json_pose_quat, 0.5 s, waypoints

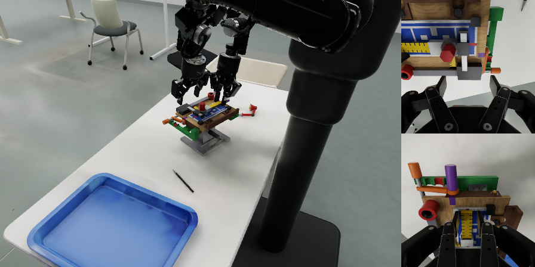R 321 2 159, 7 21 -98, -96 29 0, 32. L 393 107 195, 24 -10 -97, 29 96 -2, 73. Camera -76 807 677, 41 -69 -60, -86 -52 1
{"right": {"position": [0.321, 0.002, 0.159], "rotation": [0.089, -0.592, 0.798, 0.064], "gripper": 0.032}, "left": {"position": [0.393, 0.107, 0.195], "rotation": [0.126, 0.144, 0.981, -0.031], "gripper": 0.073}}

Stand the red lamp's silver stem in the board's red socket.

{"right": {"position": [0.317, -0.010, 0.202], "rotation": [0.089, -0.619, 0.777, 0.063]}, "left": {"position": [0.394, 0.107, 0.195], "rotation": [0.124, 0.143, 0.981, -0.032], "gripper": 0.074}}
